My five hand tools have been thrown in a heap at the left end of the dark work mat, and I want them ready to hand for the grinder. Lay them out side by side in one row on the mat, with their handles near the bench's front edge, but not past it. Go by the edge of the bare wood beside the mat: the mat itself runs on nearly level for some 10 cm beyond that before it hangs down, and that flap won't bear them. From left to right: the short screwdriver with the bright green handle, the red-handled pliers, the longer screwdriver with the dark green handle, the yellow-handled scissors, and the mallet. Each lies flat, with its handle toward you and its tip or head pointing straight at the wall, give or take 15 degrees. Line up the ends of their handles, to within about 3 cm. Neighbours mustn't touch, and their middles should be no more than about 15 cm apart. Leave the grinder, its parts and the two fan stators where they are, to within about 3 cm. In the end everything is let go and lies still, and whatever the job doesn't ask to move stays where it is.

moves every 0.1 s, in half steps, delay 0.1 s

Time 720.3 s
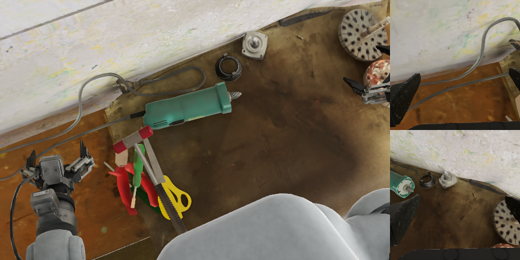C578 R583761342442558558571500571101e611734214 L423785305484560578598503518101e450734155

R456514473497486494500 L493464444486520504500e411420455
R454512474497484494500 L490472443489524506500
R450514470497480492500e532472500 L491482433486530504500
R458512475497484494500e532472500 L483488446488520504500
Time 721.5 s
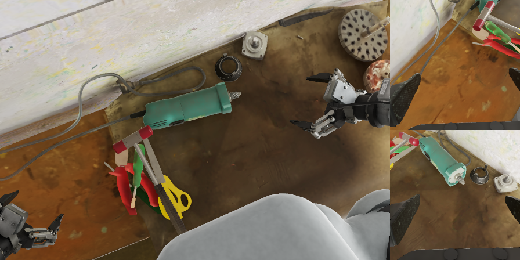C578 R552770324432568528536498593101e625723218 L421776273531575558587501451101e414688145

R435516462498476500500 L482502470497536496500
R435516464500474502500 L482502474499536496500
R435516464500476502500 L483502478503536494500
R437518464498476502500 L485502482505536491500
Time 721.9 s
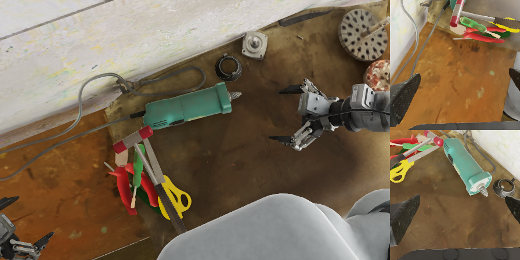C578 R540774316428568515519498598101e627724224 L420775267550573547570498429101e405683152

R437516464498476502500e514504549 L488504483505534491500
R439518466498476502500e510506549 L488504485507534491500
R439518464501476504500 L490504485509534489500
R439518464501476506500 L488506483509532489500
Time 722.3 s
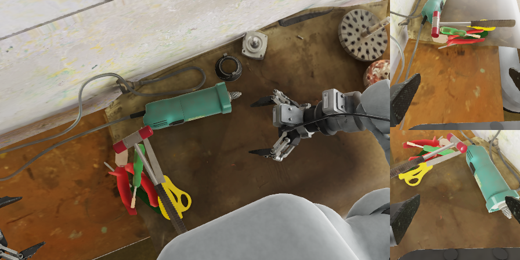C578 R527777309425567503502499600101e629726233 L420774265566566536548499412101e395677164

R443516467499478506500 L488508485503518494500
R452514474499482506500 L489512489
R461512479501486504500 L497506494
R478508489500492502500
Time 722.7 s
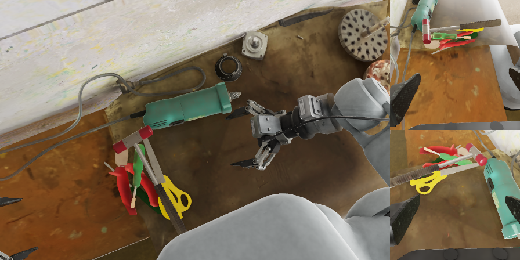C578 R517780303423563492488498599101e627729240 L419775263573562530538500408101e388669176

R483504490498494502500e503500520
R481506490498494502500e503500522
R480506488500492502500
R485506492500494502500
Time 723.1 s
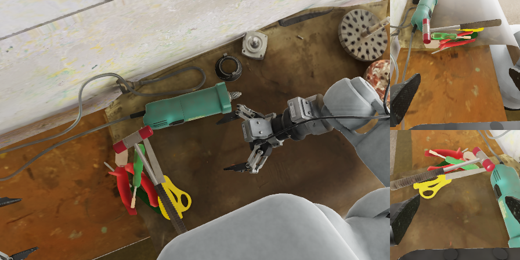C578 R513781301423562488483499599101e627730244 L419775263573562530538500408101e388669176

R489506493500496502500
R489504493500496502500
R489504493
R489504495500496502500
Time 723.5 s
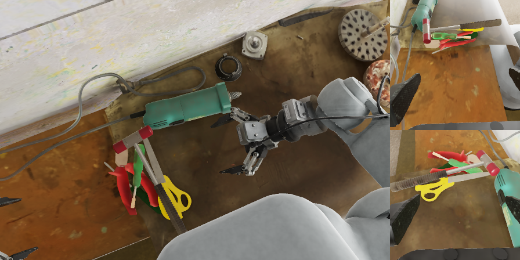C578 R511782300422561485480498598101e626731245 L419775263573562530538500408101e388669176

R489502495
R494502497
R496502499e504496512
Re506496511
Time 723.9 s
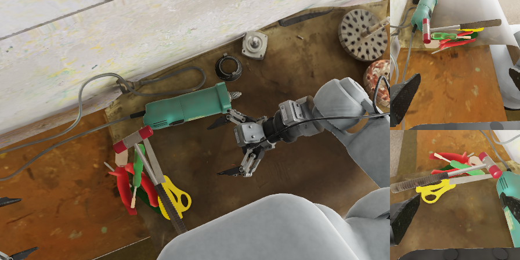C578 R509783299422561484479498598101e626732246 L419775263573562530538499408101e388669176

hold
hold
hold
R477508493485502494460
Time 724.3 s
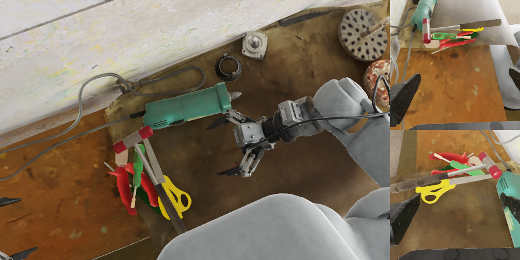C578 R509783299422561484479498598101e625732247 L419775263573562530538499408101e388669176

R454518484470508486460
R441516482468510484460
R443516481469510482460
R448516485471512480471
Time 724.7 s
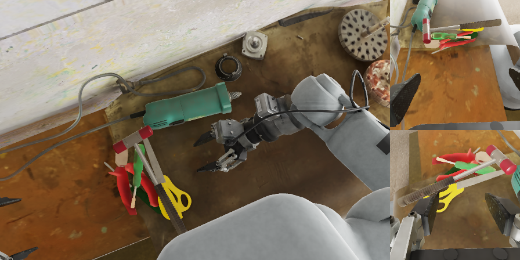C578 R501786296428565476486520597053e620737255 L419775263573562530538499408101e388669176

R450516486473512479485
R456514488477514477500
R472526488479514462500e548306806
R488536485477522451500e499310785
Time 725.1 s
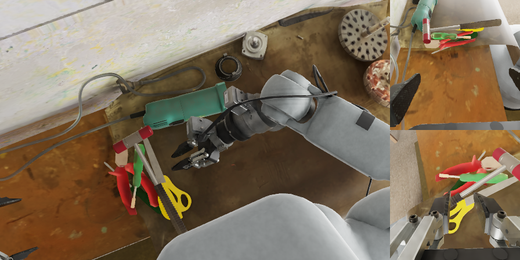C578 R487785293430565470494536593031e618733274 L419775263573562530538499408101e388669176

R509556489476530439500e461330737
R522566499481536434500e438364688
R525564503487536433500e422402643
R518552500496534438500e416448600
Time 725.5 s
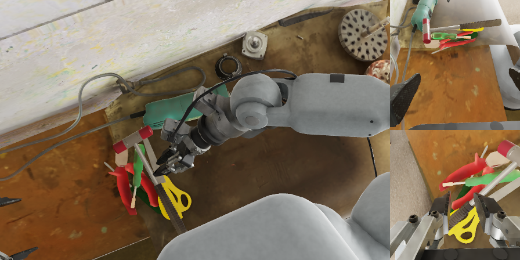C578 R480788291441575471517547587031e613715308 L419775263573562530538499408101e388669176

R503534494499530448500e412484568
R490518487503526459500e413502548
R482508488506522471500
R485508492507522473500
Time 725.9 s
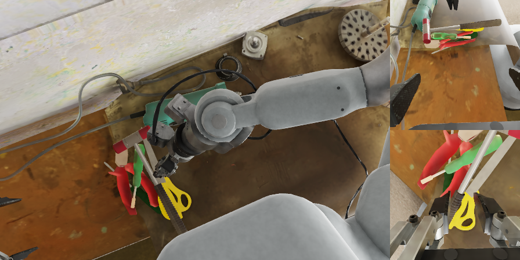C578 R480795290464592481551536578031e597711321 L419775263573562530538499408101e388669176

R485508492507524473500e415508525
R483508494509526475500e412506522
R488510498511526474500
R491510495511526476500
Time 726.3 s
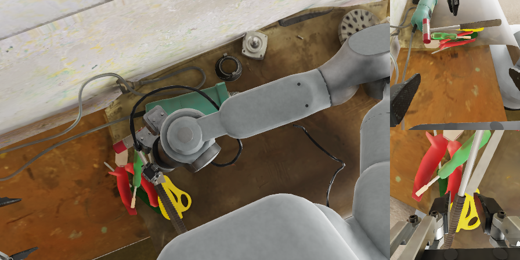C578 R477796289481598492571519567031e580714325 L419775263573562530538499408101e388669176

R492510499511526476500
R495512495508518483500e429486513
R497514496505510489500e448468519
R501514508505508491500
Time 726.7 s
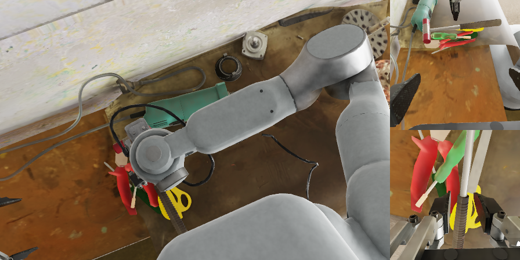C578 R475798288494600500583505556031e564715326 L419775263573562530538499408101e388669176

R499512504505508493500
R500512500505508493500e463474511
R501512496503506494500e462464517
R501506508
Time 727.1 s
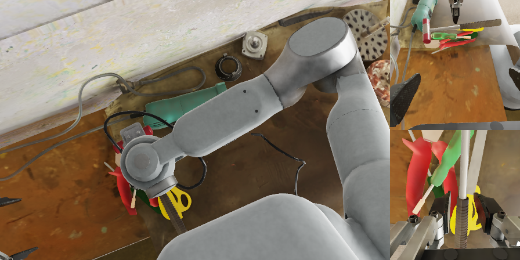C578 R475801288499600503586499551031e558712328 L419775263573562530538499408101e388669176

R501502506
hold
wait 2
R500514500498500502500
R500528502
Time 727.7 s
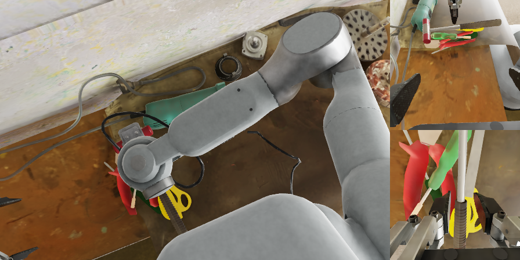C578 R474802288500600504586498550031e555709329 L419775263573562530538499408101e388669176

R506534503e496494503
R504530501e493490505
R501522506
R501520504
